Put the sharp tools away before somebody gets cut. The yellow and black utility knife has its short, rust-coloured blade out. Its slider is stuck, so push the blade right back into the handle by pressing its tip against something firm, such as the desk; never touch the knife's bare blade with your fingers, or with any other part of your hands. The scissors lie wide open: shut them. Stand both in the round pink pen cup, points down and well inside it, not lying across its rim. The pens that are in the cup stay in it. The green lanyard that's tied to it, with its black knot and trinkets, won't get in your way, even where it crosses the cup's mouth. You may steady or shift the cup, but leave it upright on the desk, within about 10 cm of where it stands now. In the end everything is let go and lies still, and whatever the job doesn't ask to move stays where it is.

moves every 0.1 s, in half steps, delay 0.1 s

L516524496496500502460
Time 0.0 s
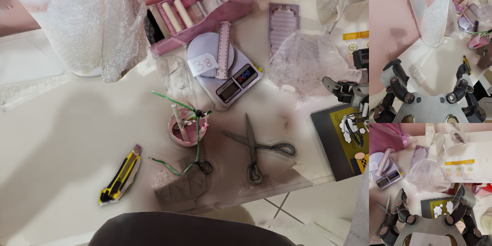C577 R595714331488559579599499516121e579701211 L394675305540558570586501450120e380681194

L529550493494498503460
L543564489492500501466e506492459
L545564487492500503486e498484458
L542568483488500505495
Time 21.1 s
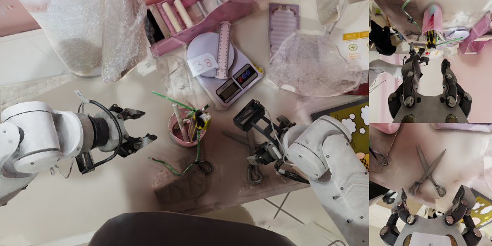C577 R548738293479595522569499572121e597690212 L478699293565572523465501594049e379677229

R489506495498496498500 L490494497
R492506497496496498500e514480517 L492494497
R490506497e520474520 L494494499
R498504500 L494494499
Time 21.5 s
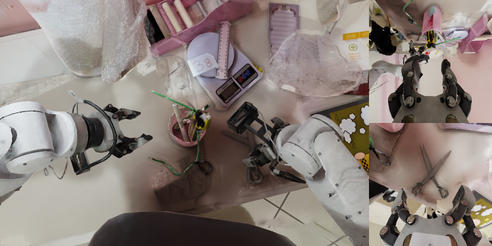C577 R546739292479596519567500574121e599687215 L476698293565572523465501594049e378675228

R494504497498498498500 L494496497
R494504497e512478517 L496496496
R496502498e514478515
R506500501
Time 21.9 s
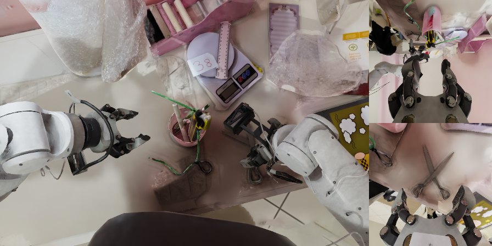C577 R544740292479596518567501575121e601684217 L475697293565572524465501594049e377674227

hold
hold
hold
R501522506
R501538512
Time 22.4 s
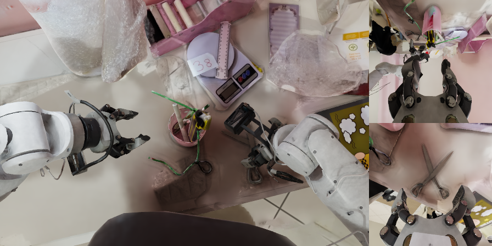C577 R545741292480596518567500575121e602683217 L475697293565572523465501594049e377674227

R499536506
R496528500e505488512
R496526498e509484513
R506524499
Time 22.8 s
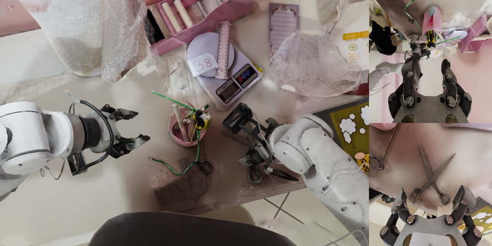C577 R544747293479596518567501574121e602683218 L475697293565572523465501594049e377674227

R504520500
R502516500
R498512498
R496512498e503490510
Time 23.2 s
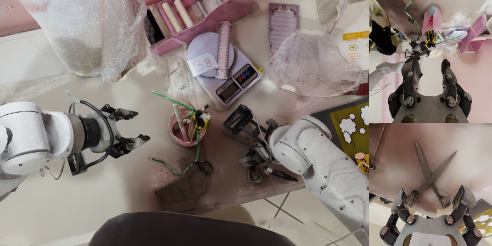C577 R545751294480596518567500574121e602682219 L475697293565572523465501594049e377674227

R496514498e505490510
R504514500
R502508502500500498460
R502504500500500498460
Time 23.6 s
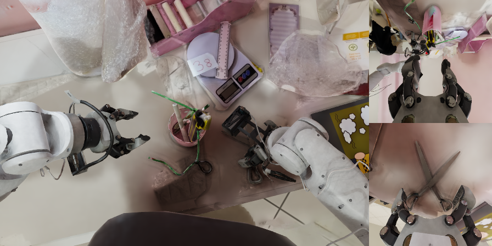C577 R545753294480596518567500574115e603681220 L475697293565572523465501594049e377674227

R498500500500500500460
R498500500500500500460
R498500500500500500460
R498500500500500500460
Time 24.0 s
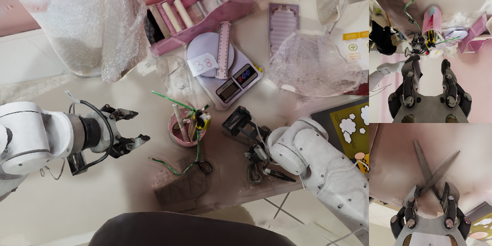C577 R545753294481596518567500574055e602681220 L475697293565572523465501594049e377674227

R500500498500500500460
R502500498500500500466
R500502498500500500481
R500500500500500500489
